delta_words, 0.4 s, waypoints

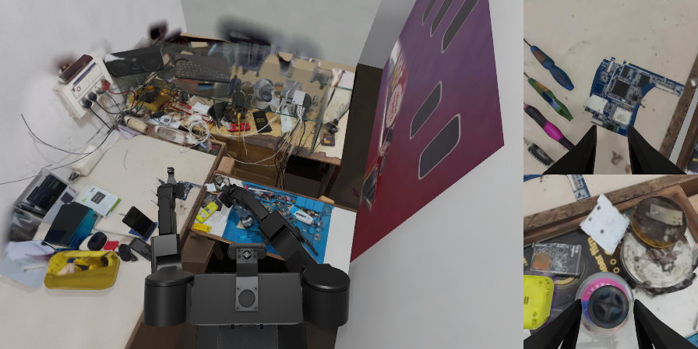R -157 1290 603, -49 78 38, 61 1 79, 46. L -377 1238 604, -4 88 47, 100 -1 9, 28. Camera 1314, 2 87 49, 100 -2 0

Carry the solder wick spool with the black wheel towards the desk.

R right 1 up 6 near 1 tipaway 0 open 1 L right 0 open 40
